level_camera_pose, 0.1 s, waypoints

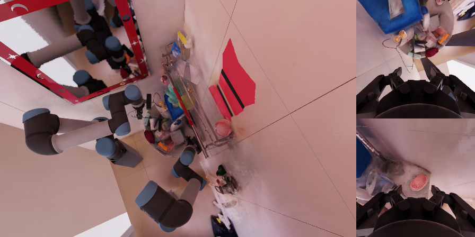R 123 1434 235, 24 84 49, 73 17 -66, 85. L -230 1214 402, -2 100 0, 3 0 -100, 85. Camera 1527, 0 96 27, 100 0 0
R531858309524584549573517434085 L443804350498600500503500400085

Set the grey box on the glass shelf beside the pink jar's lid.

R521863310529584546538534414085
